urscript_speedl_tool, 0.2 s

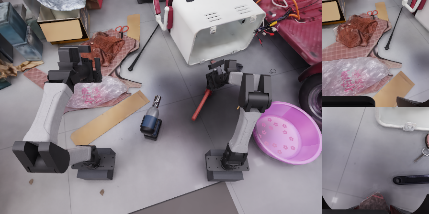R 324 924 624, -32 78 53, 87 3 49, 53. L -303 665 494, 3 67 74, 100 -2 -3, 74. Camera 1013, 1 89 46, 100 -1 0

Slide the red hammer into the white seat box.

speedl(in_tool([-0.027, 0.007, -0.019, -0.49, -0.04, 0.49]), a=5) # right
rq_move(214) # right
speedl(in_tool([0.000, 0.000, 0.000, 0.00, 0.00, 0.00]), a=5) # left
rq_move(1) # left
